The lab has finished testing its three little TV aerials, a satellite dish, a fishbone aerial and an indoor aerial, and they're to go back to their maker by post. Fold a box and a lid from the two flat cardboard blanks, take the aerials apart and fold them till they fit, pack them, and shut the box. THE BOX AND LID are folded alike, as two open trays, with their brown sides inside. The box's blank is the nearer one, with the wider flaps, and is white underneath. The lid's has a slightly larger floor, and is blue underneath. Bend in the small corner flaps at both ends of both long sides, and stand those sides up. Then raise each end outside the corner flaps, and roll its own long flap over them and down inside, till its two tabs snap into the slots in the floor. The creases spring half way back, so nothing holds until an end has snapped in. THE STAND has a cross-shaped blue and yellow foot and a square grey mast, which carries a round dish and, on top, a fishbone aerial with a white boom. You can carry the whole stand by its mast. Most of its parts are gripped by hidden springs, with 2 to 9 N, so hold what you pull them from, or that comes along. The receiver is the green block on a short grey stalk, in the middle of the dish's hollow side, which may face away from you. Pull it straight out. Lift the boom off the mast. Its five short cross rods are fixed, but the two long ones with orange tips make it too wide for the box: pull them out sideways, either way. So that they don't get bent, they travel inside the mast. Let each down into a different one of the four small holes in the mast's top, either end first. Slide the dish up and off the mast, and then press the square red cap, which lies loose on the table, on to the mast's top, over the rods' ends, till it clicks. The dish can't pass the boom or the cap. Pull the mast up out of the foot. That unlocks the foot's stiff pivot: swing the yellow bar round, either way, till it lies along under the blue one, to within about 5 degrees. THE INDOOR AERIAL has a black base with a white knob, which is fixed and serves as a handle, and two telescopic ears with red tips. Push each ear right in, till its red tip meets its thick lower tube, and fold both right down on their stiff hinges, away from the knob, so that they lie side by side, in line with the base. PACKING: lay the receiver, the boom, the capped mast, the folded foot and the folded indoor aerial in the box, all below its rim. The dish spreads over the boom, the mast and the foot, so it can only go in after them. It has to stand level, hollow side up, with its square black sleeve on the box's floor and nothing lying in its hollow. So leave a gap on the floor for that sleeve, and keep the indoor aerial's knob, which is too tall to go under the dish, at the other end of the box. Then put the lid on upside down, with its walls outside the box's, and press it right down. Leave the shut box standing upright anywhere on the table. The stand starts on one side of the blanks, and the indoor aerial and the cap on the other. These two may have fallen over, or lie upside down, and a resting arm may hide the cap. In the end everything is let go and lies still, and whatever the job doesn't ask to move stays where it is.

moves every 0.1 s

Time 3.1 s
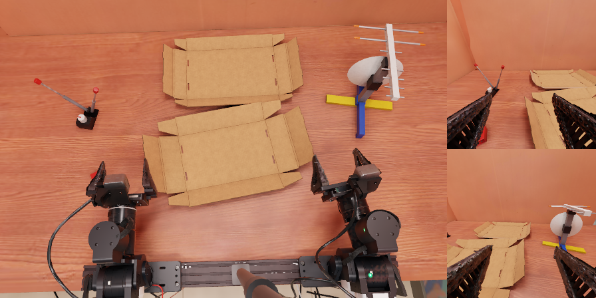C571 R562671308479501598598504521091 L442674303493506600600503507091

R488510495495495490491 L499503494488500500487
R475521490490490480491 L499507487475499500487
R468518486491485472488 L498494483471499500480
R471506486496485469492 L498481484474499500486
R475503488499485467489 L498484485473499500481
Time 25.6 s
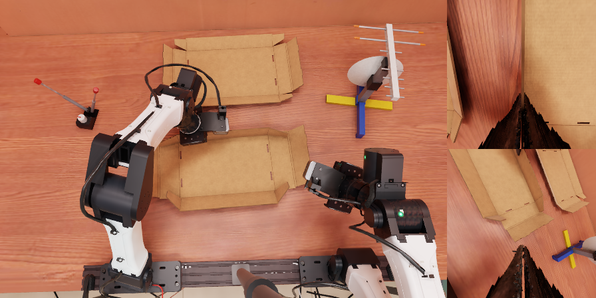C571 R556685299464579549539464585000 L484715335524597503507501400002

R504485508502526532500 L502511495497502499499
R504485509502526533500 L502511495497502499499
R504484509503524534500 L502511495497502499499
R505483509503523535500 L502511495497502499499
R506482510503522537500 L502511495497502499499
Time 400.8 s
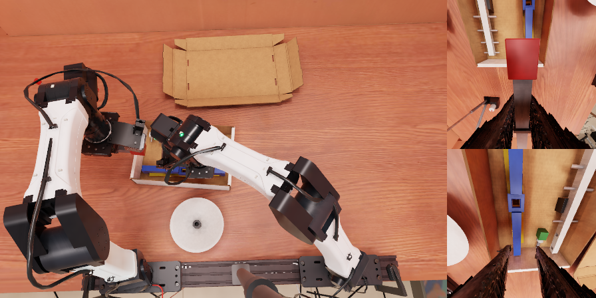C571 R486704311501599511500489599036 L432686317501600498492498400020

R537451495494510521500
R555450492490514527500 L519502500
R562450494490515531500 L539504500
R562454489492513533500 L554507499
R559458484495510534500 L558506497
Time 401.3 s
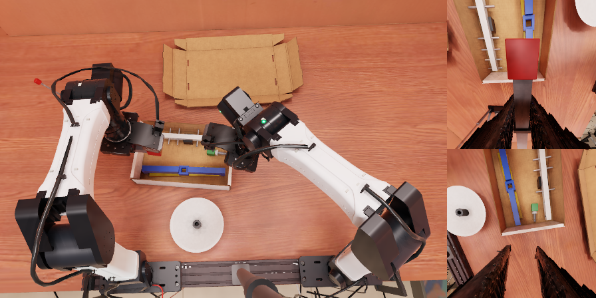C571 R508687311468595507525501597036 L444688318501600497488497401020

R557459483499508534495 L556505496501495500490
R556459482503507535495 L556504496501494500490
R554459483509506534500 L556504496501494500490
R552459483514506534500 L556506497500494500490
R551458483519505532500 L555509498500494500490
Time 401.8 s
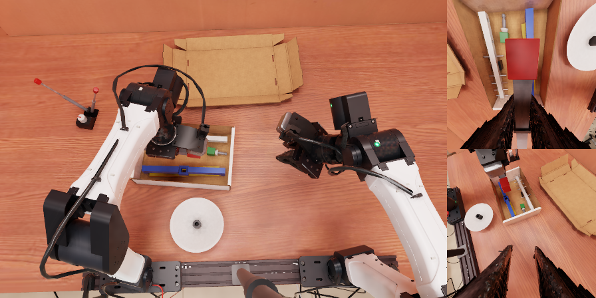C571 R535671309436572525543508590032 L469691317500600498487498401020

R550458483523504530500 L555511501499493500490
R528470484518499521500 L540519504501493500490
R506483487513494513500 L525528505502494500490
R494492489508493507500 L509523501500495500490
R497498490504496504500 L500517494496497502490
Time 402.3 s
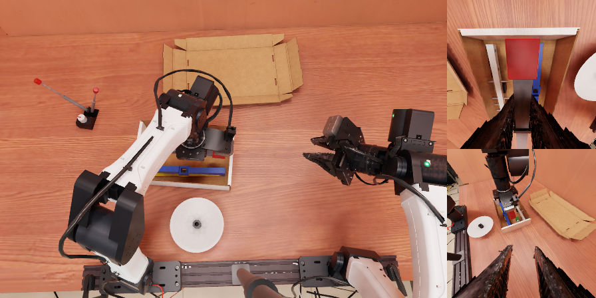C571 R544662308423553537545502590032 L482698318501600500491500400020

R499500491502498503500 L500508495498498502490
R500502492 L500505497
R500502492 L500504497
R501503492 L500504497
R501503492 L500504497
R501503492 L500504497
R501503492 L500504497
R501503492 L500504497
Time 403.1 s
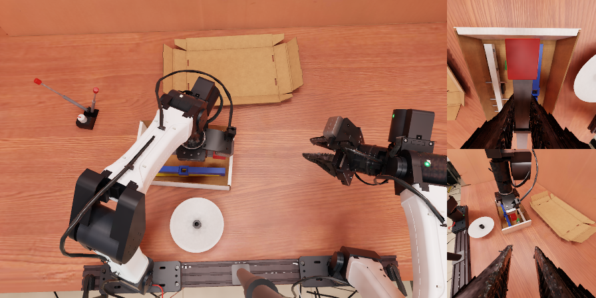C571 R544661307422551537543501590032 L482699318501600500493500400020

R501503492 L499504497
R501501494 L498503498
R500500496 L498503499
L499502500
hold
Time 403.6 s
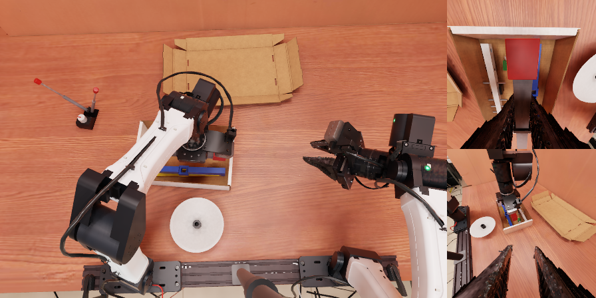C571 R544662306422550537543502590032 L482700317500600499493499400020

hold
hold
hold
hold
hold
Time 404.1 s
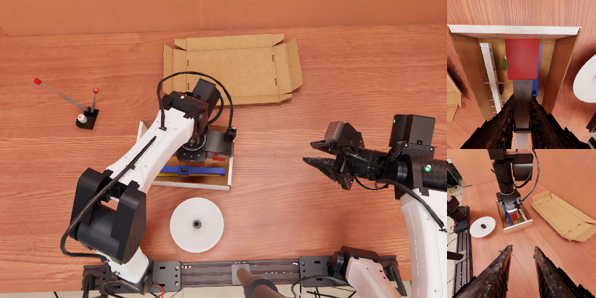C571 R544662305422550537543502590032 L482700317500600499493499400020

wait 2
L499509502
L499518504500502500490
L497526503
L496527501
L496517500
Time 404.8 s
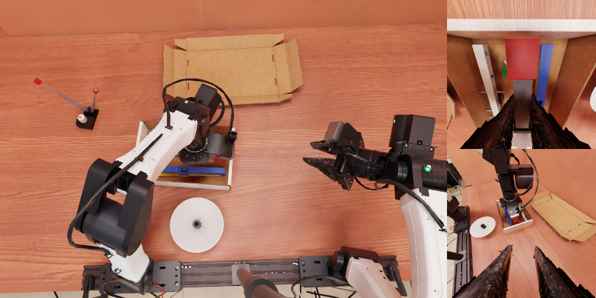C571 R544662305422550537543502590032 L482708319500600499492499400020

L496514499
L497512500
L497514500
L496513499
L496509499
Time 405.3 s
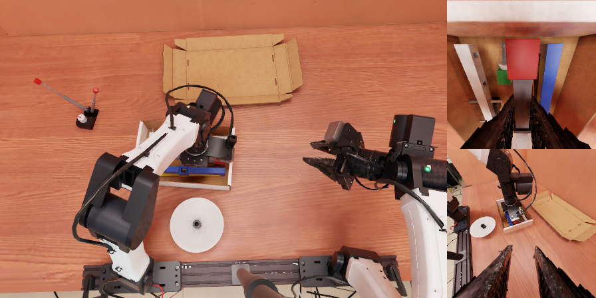C571 R544662305422550537543502590032 L482714319500600499492499400020

L496507499
L497507500
L497508500
L497509500
L497506500
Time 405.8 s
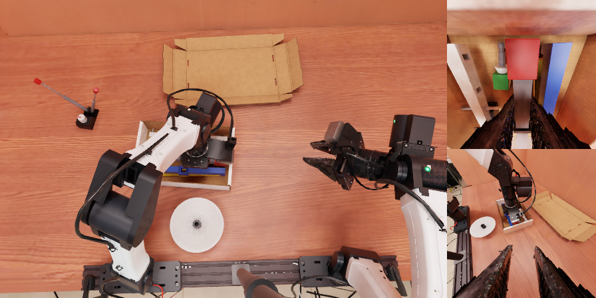C571 R544662305422550537543502590032 L482716319500600499491499400020

L497503500
L497501500
L497500500
L497500500
L498500500
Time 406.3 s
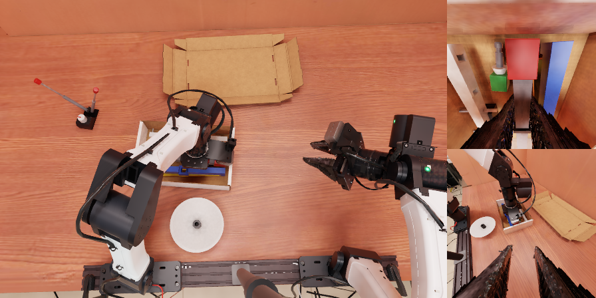C571 R544662305422550537543502590032 L482717318500600499490499400020

L498500501
L498500501
L498500501
L498500500
L498500500
L498500500
L498500501
L498500500
L498499500
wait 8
L500500496
L499500492500498500490
L499499489501497500490
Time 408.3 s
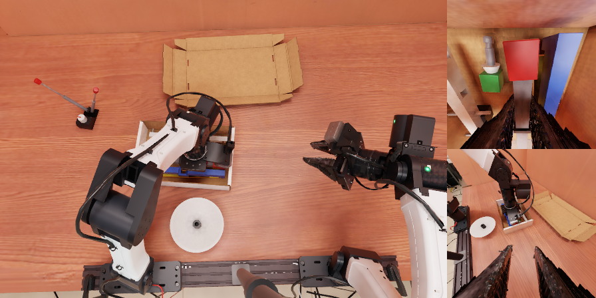C571 R544662305422550537543502590032 L481719317499600497491497400020

L501496490502496499490
L501495492502496499490
L501496493501496499490
L502496493501497499490
L503496492501497499490
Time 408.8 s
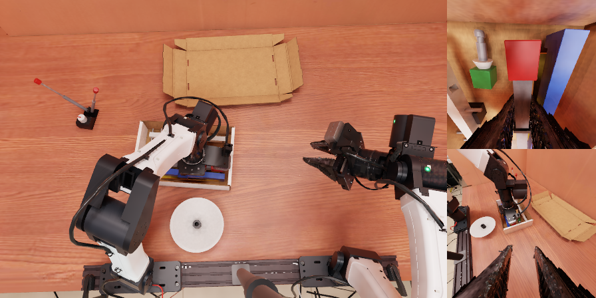C571 R544662305422550537543502590032 L480719314500600499495499400020

L503498492
L503499491501500499490
L504500491
L504499492
L504499493
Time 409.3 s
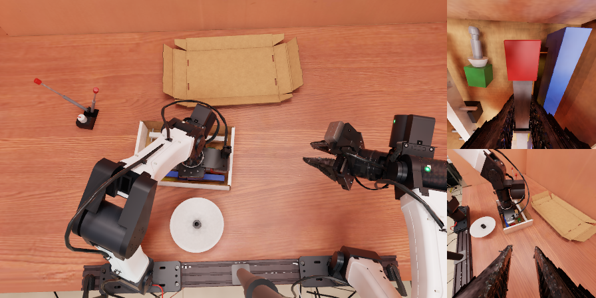C571 R544662305422550537543502590032 L479719313500600500496500400020

L504499494
L504499494
L504499494
L504499494
L504499495
L503499497
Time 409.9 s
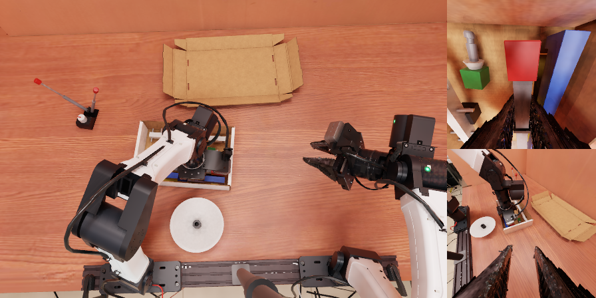C571 R544662305422550537543502590032 L480719312500600500495500400020

L502499499
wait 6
L501499500500500500505
hold
hold
hold
hold
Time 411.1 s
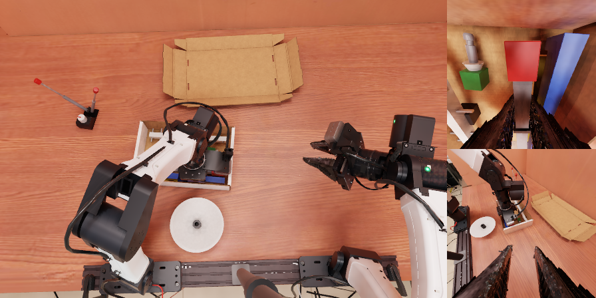C571 R544662305422550537543502590032 L480719312500600500495500400020

L500499500500500500514
L500499500500500500509
L500499501
L500499502
L500499503
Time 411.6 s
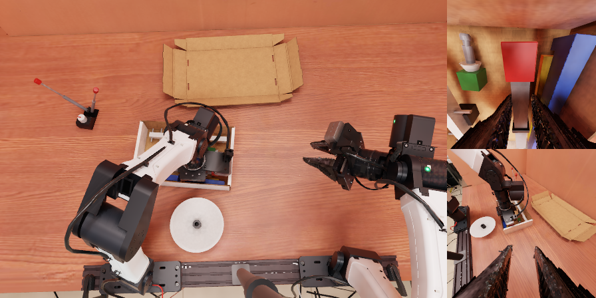C571 R544662305422550537543502590032 L480719311500600499495499400029

L500499503
L500499503
L502485505506500497500
L504471507511500495500
L505460508514500493500
L506458507515500493500
L505461505514500493500
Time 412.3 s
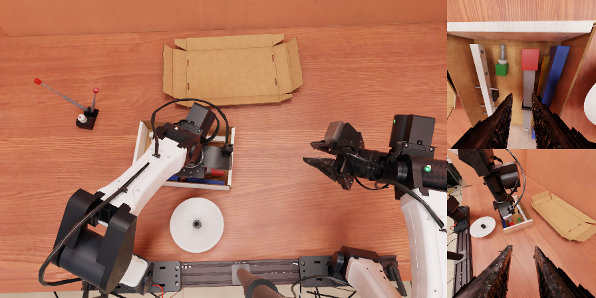C571 R544662305422550537543502590032 L482705314507599515495515401029

L504463504513500494500
L486464508509499496500
L469466511505499498500
L454464517
L450459524504502498500
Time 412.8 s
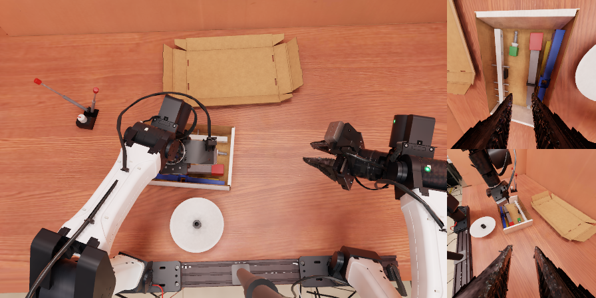C571 R544662305422550537543502590032 L471692315509597521500521402029

L450455527505505497500
L450456526505506497500
L450457526505507497500
L449461525504508498500
L448472526503505498500
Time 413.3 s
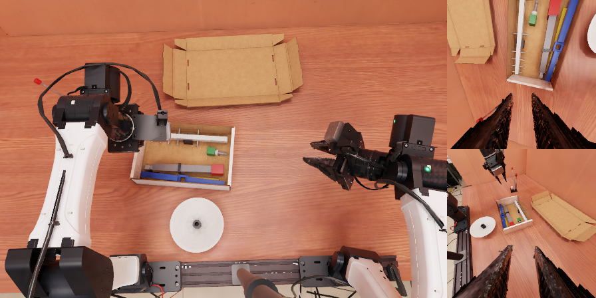C571 R544662305422550537543502590032 L447675323510597524502524403029

L447480527503503497500
L453491524501490494500
L459498522500479492500
L463505520500470489500
L462508520499464488500
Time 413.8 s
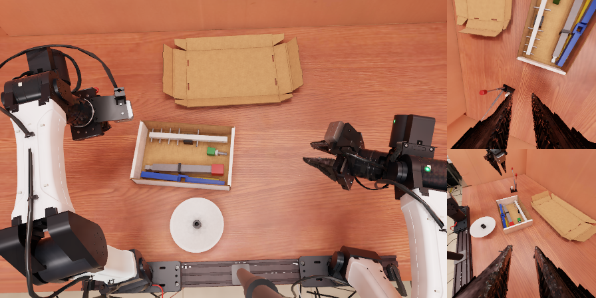C571 R544662305422550537543502590032 L428672329510596525525522406029

L460512520499460487505
L458513523500458487505
L458514522500458486505
L457513522500457486500
L458514522501457486500
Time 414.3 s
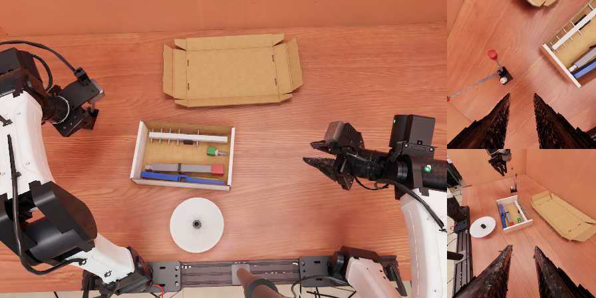C571 R544662305422550537543502590032 L411679335509596528571514431035

L457514523501457486500
L459516521501457485500
L460518521501457485500
L469528520501467488505
L477536519502477491505
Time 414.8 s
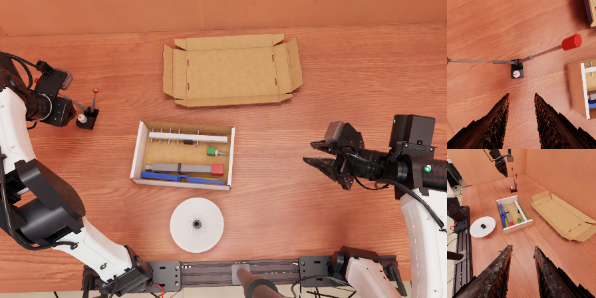C571 R544662305422550537543502590032 L397686342506594533596503474039

L487545516501487494500
L496555510499493494500
L499545503497496495500
L501530499496498495500
L499514500499499497500
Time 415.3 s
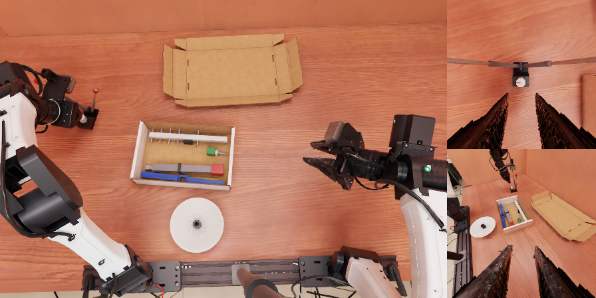C571 R544662305422550537543502590032 L395699344506594534598500482040

L498509501
L498509501
L499509500
L499509501
L499509501
L499509501
L499509501
L499509501
L499509501
L499509501
L499509501
L499509501
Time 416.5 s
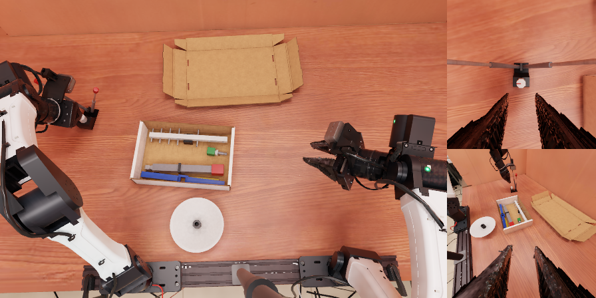C571 R544662305422550537543502590032 L395699345506594534598500482040

L500509500
L500508499
L499505499
L498502499
L498500500
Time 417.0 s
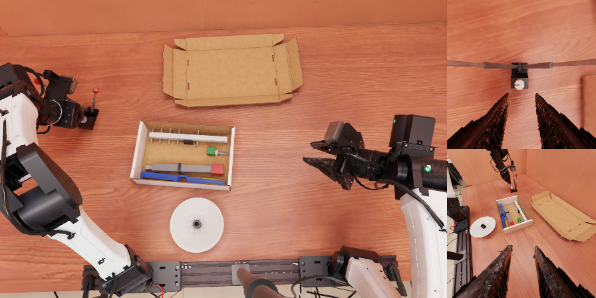C571 R544662305422550537543502590032 L395701345508594534598498481040

L498500499
L498501499
L498500499
L497500500
L497500500
L496510504
L495518507
L496519506
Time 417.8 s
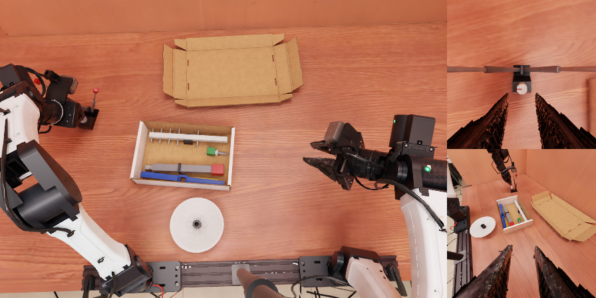C571 R544662305422550537543502590032 L394704347508594535598499482040

L499518504
L500514505
L500512505
L501510503
L501508502
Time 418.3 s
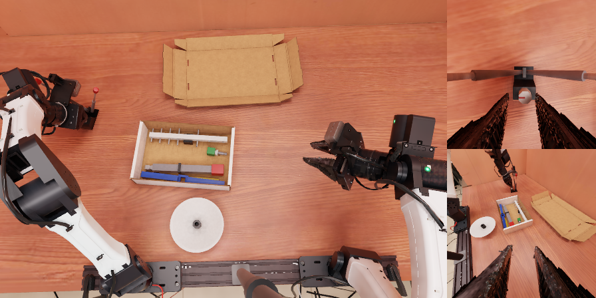C571 R544662305422550537543502590032 L393710348508594534598498483040

L501508503
L502508504
L503510504
L503510504
L504507503
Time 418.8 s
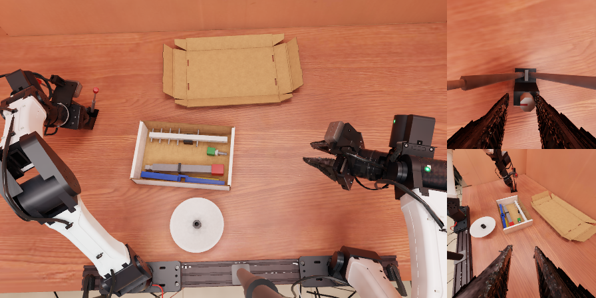C571 R544662305422550537543502590032 L393713349508594535599498483040

L504504502
L503502502
L503501502
L503501502
L503501502
L503501502
L503501502
L502501501
hold
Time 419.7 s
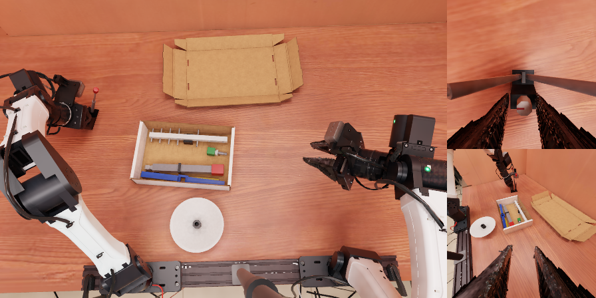C571 R544662305422550537543502590032 L394714350508594534598498482040

hold
L498501499
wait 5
L499500499500500501460
L499500500500500501460
L500500499500500500470
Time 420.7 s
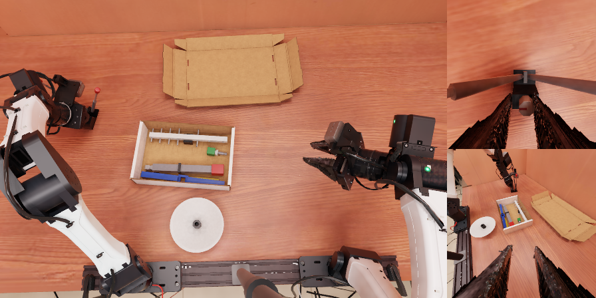C571 R544662305422550537543502590032 L394714350507594534598499482031

L500500499500500500470
L500500499500500500470
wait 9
L501500499500500500514
L501500499500500500506
hold
L501500498
